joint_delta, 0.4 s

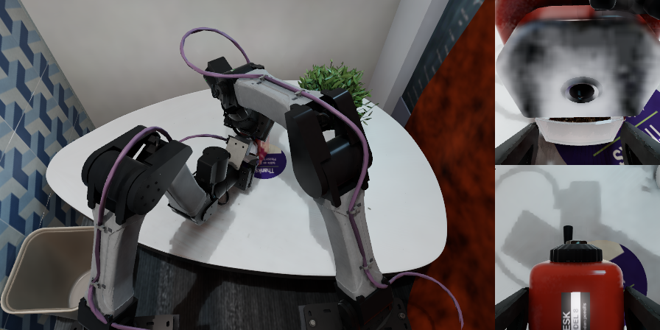R joints 28 125 104 -55 25 58, 455 -66 108, 40 -26 -88, -54 -84 0, 64. L joints -33 124 43 59 1 1, 413 -37 35, 77 -52 -37, -56 -83 0, 57. Camera -107 -19 718, 59 -3 -81, -6 -100 -1

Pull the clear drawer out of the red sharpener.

R502500498497497500495 L501474422552502501497
